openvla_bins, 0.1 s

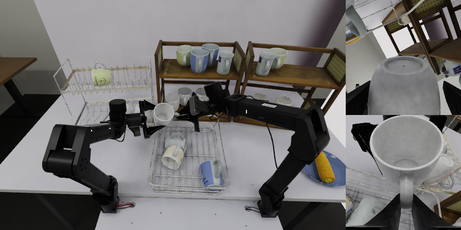R 26 4 788, -87 24 43, -3 -90 44, 13. L -51 9 801, 96 -10 27, -21 -90 39, 87. Camera 704, 0 -76 -65

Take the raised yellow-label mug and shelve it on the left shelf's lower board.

128 128 128 128 128 128 0 119 130 126 128 127 129 255
